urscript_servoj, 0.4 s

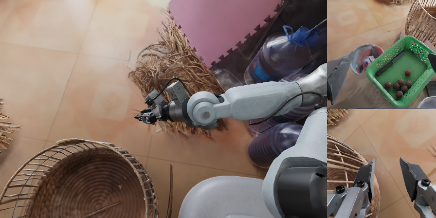R joints -122 36 72 129 108 -15 34, 378 -448 427, 72 -9 -68, -48 -78 -41, 32. L joints 143 -32 -138 -90 -50 34 79, 305 574 723, 71 -39 -59, -48 -88 -1, 92. Camera 252 -195 1189, 4 -35 -93, -99 -12 0
servoj([-2.1227, 0.6247, 1.2526, 2.2466, 1.8929, -0.2559, 0.5971]) # right
rq_move(165) # right
servoj([2.4999, -0.5581, -2.4009, -1.5769, -0.8679, 0.5914, 1.3855]) # left
rq_move(0) # left

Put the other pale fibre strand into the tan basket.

servoj([-2.1676, 0.6973, 1.2118, 2.1461, 1.7959, -0.2321, 0.4156]) # right
rq_move(163) # right
